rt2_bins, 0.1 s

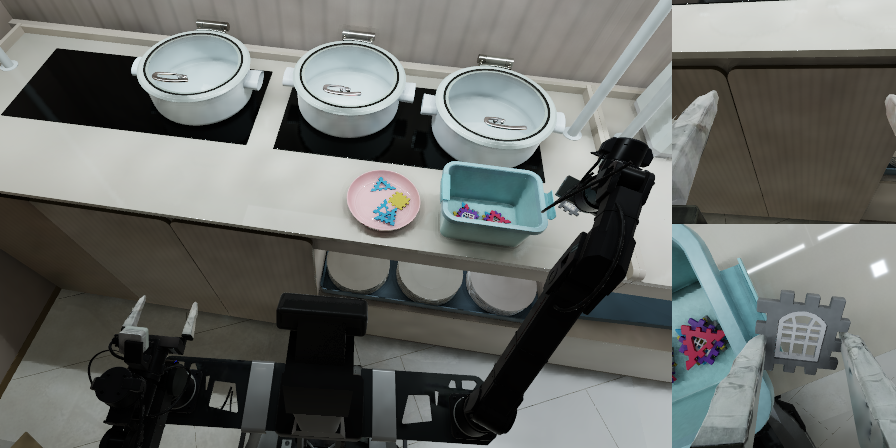R 426 -531 166, 46 -21 -86, -50 -86 -6, 45. L 134 330 112, 100 -1 -6, -1 -100 -6, 99. Camera -120 -27 894, 52 3 -85, 8 -100 1

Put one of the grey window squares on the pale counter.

0 129 116 115 128 132 128 157 128 128 128 128 128 128 0
